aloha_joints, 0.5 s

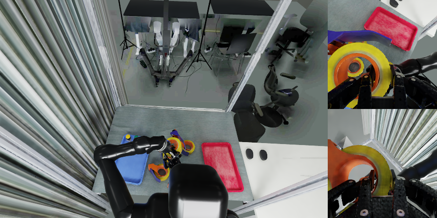R joints -15 -3 47 -89 -98 -7 47, 355 59 334, 40 50 77, -67 73 -14, 33. L joints -86 34 -72 -118 10 25 -62, 348 4 365, 18 -56 -81, -84 -51 17, 33. Camera -67 69 1284, 62 3 -78, 6 -100 2
[-1.502, 0.602, -1.261, -2.062, 0.171, 0.429, -1.080, 0.37, -0.266, -0.050, 0.817, -1.557, -1.717, -0.127, 0.823, 0.37]

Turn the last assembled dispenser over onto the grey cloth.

[-1.536, 0.635, -1.224, -2.053, 0.214, 0.404, -1.123, 0.53, -0.266, -0.050, 0.817, -1.552, -1.715, -0.128, 0.830, 0.00]
